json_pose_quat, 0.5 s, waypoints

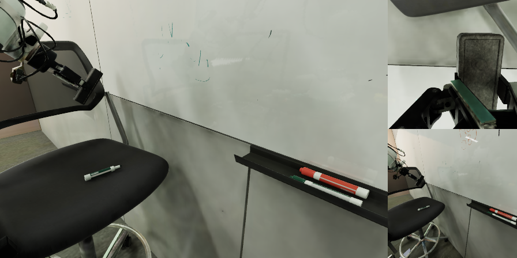R 586 368 153, 69 -25 -68, 28 96 -7, 47. Camera 172 -368 301, 76 53 -37, 57 -82 0
{"arm": {"position": [0.586, 0.368, 0.153], "rotation": [0.393, 0.114, 0.908, -0.089], "gripper": 0.047}}

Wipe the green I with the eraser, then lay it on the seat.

{"arm": {"position": [0.645, 0.280, 0.246], "rotation": [0.549, 0.084, 0.827, -0.086], "gripper": 0.007}}
